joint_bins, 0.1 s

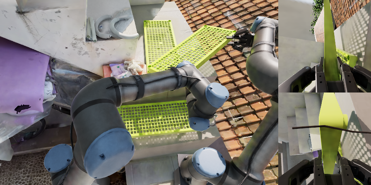R joints -118 -131 -54 -132 162 -45, 650 -522 415, 24 95 -22, -15 -19 -97, 32. L joints -152 -120 -75 -178 214 -114, 410 -276 401, 99 -9 -13, -14 -19 -97, 32. Camera -153 -29 1019, 57 2 -82, 3 -100 0

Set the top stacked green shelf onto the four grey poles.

128 130 125 128 127 127 1 127 129 127 127 127 128 0
